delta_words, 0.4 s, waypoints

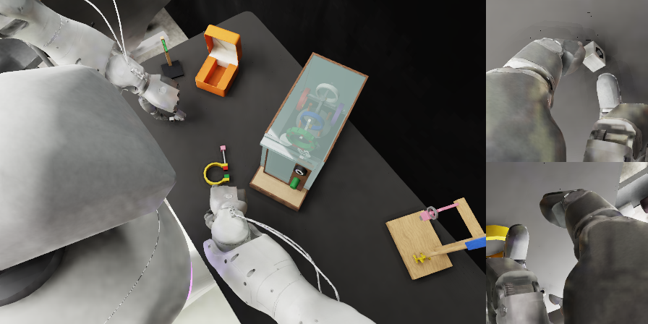R -80 892 235, -24 97 10, -36 0 -93, 19, tips -46 -78 193, -43 -103 192, -23 -75 100, -5 -78 94, 15 -85 83. L -219 927 520, -1 100 5, 100 0 9, 21, tips -40 82 194, -39 110 193, -17 76 102, 2 79 96, 21 80 84. Camera 948, 0 93 37, 100 0 0

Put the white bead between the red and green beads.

R right 0 tipaway 0 open 2t500500500i500500500 L right 1 down 12 near 1 tipaway 0 close 2t500501500i500500500
